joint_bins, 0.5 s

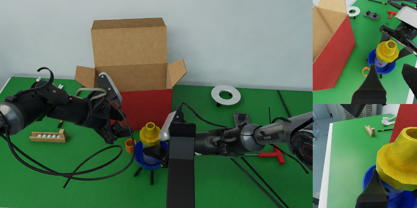R joints 37 105 -46 -57 -38 33, 286 45 119, 28 85 -44, 95 -31 0, 47. L joints -12 73 -48 -51 45 79, 274 112 212, 36 -64 -68, -89 -46 -4, 49. Camera -196 11 752, 71 3 -70, 5 -100 0

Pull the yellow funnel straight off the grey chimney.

127 128 128 126 127 130 4 136 134 129 102 148 167 127
